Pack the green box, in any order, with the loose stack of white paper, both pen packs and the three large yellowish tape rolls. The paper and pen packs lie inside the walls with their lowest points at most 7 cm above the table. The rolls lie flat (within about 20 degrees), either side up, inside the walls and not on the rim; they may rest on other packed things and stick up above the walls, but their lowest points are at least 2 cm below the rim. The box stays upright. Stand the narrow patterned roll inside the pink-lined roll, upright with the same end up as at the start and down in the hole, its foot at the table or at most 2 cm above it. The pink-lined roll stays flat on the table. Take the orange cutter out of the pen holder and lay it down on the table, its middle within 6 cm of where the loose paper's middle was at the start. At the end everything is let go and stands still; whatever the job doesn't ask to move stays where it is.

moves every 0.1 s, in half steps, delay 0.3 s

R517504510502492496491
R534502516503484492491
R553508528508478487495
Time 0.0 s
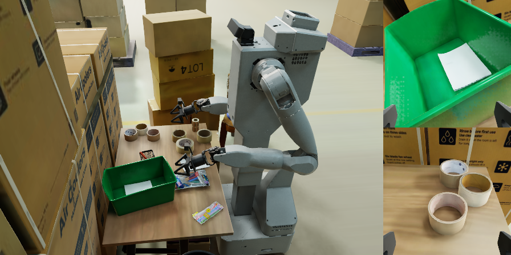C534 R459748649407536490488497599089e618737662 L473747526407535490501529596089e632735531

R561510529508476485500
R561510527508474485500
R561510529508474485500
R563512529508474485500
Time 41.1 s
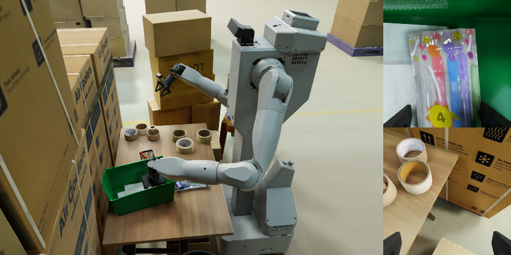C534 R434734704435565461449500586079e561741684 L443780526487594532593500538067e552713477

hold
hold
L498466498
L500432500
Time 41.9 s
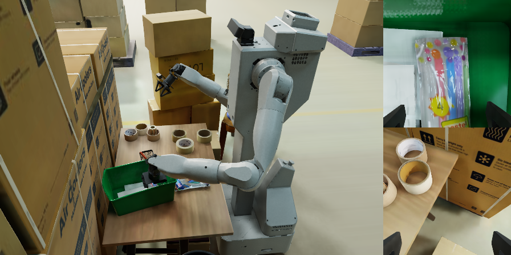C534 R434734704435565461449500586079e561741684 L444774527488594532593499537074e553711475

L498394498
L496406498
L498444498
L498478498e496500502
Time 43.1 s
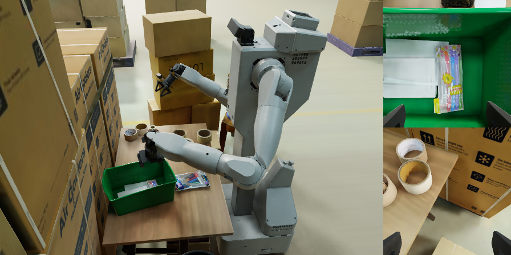C534 R434734704435565461449500586079e561741684 L443740526486594532593501537074e550700467

L539502512492504515516
L562510517490506519508
L571516516490504521500
L577518517490504521500
L577518517489506523500
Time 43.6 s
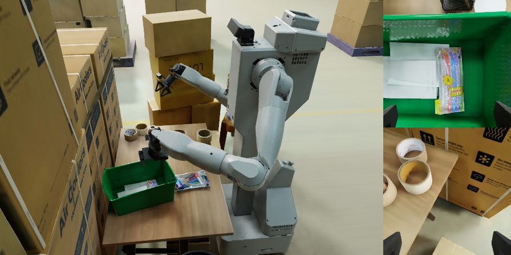C534 R434734704435565461449500586079e561741684 L446739528479593529593510536088e555701465

L574520519487506523500
L574522519487506523500e585506492
L576524523489506523500e587508496
L574528523489506525500e591504496
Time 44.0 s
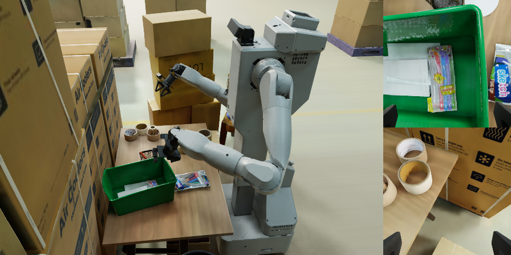C534 R434734704435565461449500586079e561741684 L457741531466591524591526533089e568701461

L584534526489506527500e597498497
L589536528489508529500e601494497
L591540529486508531500e603494500
L593540529486508535500e606492504
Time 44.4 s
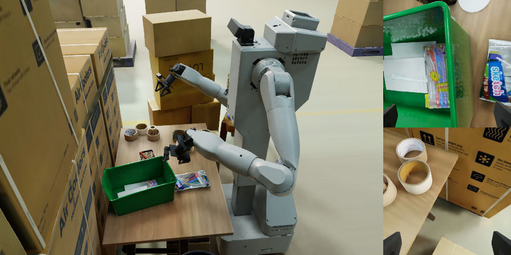C534 R434734704435565461449500586079e561741684 L469744535451585518586544528089e583702460

L597542531486508535500e608490506
L601544534486508537500e610490510
L605544536484510536500e611488515
L609544537484510536500e611488519
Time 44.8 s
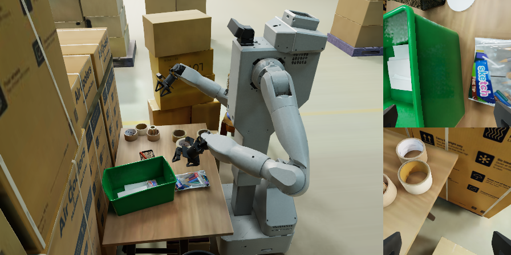C534 R434734704435565461449500586079e561741684 L479749538438577514578558522089e596702460

L610546539486510537500e610490525
L610546541486510537500e609492531
L610544541486510537500e607494536
L606544540488508535500e600494540
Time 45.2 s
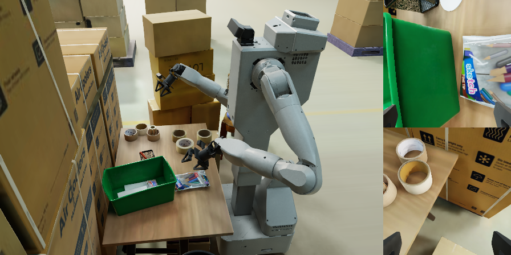C534 R434734704435565461449500586079e561741684 L490754541426566510567573514089e609701462

L583536530491506523500e579498533
L570534524494504517500e565498532
L552526518494504513500
L537520512495502509500
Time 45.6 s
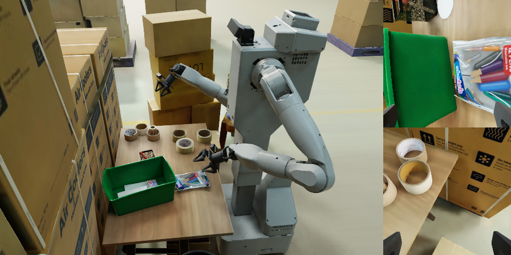C534 R434734704435565461449500586079e561741684 L504760546414550509550586504089e623701467

L521508506497502510500e534504524
L517506506497502510500e535504526
L521508510499500508500
L527516513500502502500
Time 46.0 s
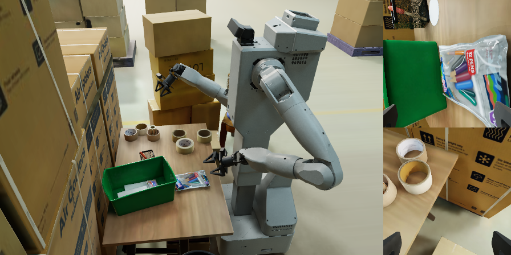C534 R434734704435565461449500586079e561741684 L514765549410543509543590500089e632700471

L515506506497502506500
L512502503497502508500
L513506506497502506500
L511506505
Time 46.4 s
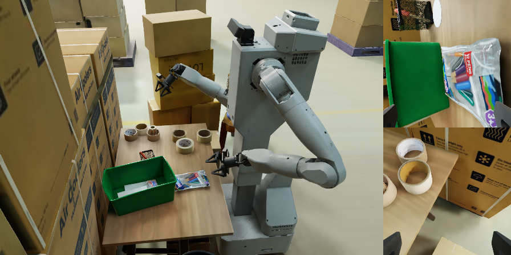C534 R434734704435565461449500586079e561741684 L517766550408538509538593498089e637701475

L507502505e515502512
Le513500510
hold
hold
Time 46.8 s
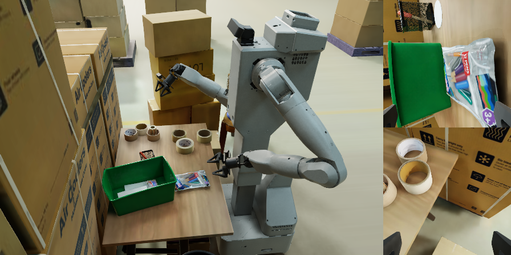C534 R434734704435565461449500586079e561741684 L519767551407535509535594496089e638701476

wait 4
L498504500
L496510500
L494514499
L492514501
